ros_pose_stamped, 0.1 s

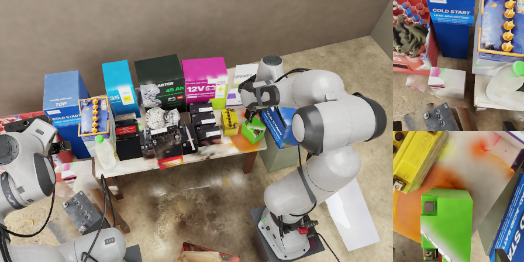R 427 -408 498, 0 -1 -100, 36 -93 1, 88. L 352 399 741, 48 0 -88, 0 -100 0, 88. Camera -267 81 1669, 51 -15 -85, -29 -96 0
right_pose: {position: {x: 0.4268, y: -0.4076, z: 0.4984}, orientation: {x: 0.983, y: 0.181, z: 0.000, w: 0.004}}
right_gripper: {position: 0.0884}
left_pose: {position: {x: 0.3522, y: 0.3990, z: 0.7406}, orientation: {x: -0.968, y: 0.001, z: -0.250, w: 0.000}}
left_gripper: {position: 0.0884}

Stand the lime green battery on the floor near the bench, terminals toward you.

right_pose: {position: {x: 0.4237, y: -0.4051, z: 0.4511}, orientation: {x: 0.984, y: 0.178, z: 0.001, w: -0.001}}
